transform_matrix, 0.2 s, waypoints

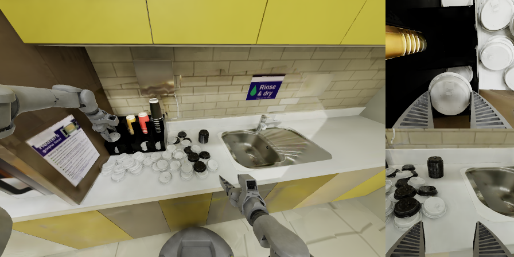R 376 -166 107, 85 4 -53, 5 -100 0, 88. L 661 585 157, 31 16 -94, -95 -2 -32, 68. Base. Camera 57 25 648, 81 0 -58, 0 -100 0
right matrix: 0.529 0.045 0.847 0.376 0.027 -0.999 0.037 -0.166 0.848 0.004 -0.530 0.107; gripper: 0.088
left matrix: 0.067 -0.947 0.314 0.661 -0.988 -0.018 0.155 0.585 -0.141 -0.320 -0.937 0.157; gripper: 0.068
base: 0.000 0.000 0.000

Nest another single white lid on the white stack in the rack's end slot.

right matrix: 0.530 0.046 0.847 0.376 0.026 -0.999 0.037 -0.166 0.847 0.003 -0.531 0.107; gripper: 0.089
left matrix: 0.072 -0.947 0.313 0.667 -0.987 -0.022 0.160 0.584 -0.145 -0.320 -0.936 0.150; gripper: 0.063
